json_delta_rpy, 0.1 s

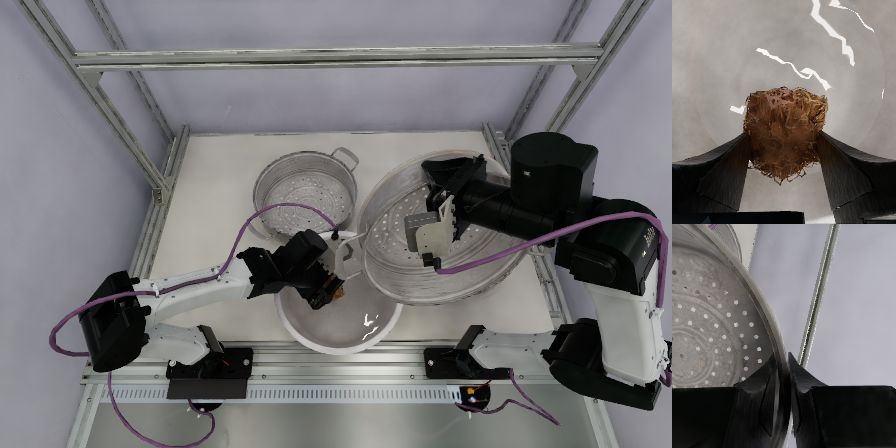R 186 -141 514, 58 72 -39, 31 24 92, 10. L 161 37 100, 27 -53 -81, -82 -56 10, 64. Camera -165 -16 953, 51 2 -86, 1 -100 -2

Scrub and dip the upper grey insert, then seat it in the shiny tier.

{"right": {"position": {"x": -0.5, "y": 0.1, "z": 0.4}, "grip": 0.00}, "left": {"position": {"x": -1.4, "y": -2.1, "z": -6.4}, "rotation": {"roll": 0.2, "pitch": -0.1, "yaw": -0.3}, "grip": 0.29}}
